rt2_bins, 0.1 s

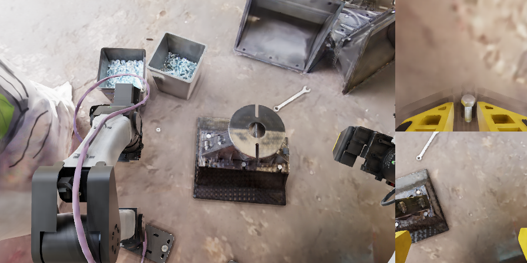R 275 -215 299, 46 -2 -89, -1 -100 1, 94. L 193 271 14, 3 16 -99, 93 35 8, 20. Camera 17 30 785, 35 11 -93, 37 -93 3

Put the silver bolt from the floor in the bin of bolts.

0 128 128 128 128 128 128 0 128 128 128 128 128 128 203
